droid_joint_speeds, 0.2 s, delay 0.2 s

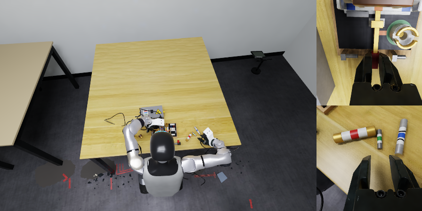R joints -38 -98 84 10 81 -31 37, 238 -280 38, 58 51 -63, 65 -76 -1, 25. L joints -115 36 -124 20 -68 23 -43, 314 64 30, 0 -16 -99, -100 3 0, 10. Camera -199 20 1181, 53 -1 -85, -3 -100 -1

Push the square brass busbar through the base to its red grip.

[0.00, 0.00, 0.00, 0.00, 0.00, 0.00, 0.00, 0.69, 0.00, -0.01, 0.01, 0.01, 0.00, 0.01, 0.00, 0.70]
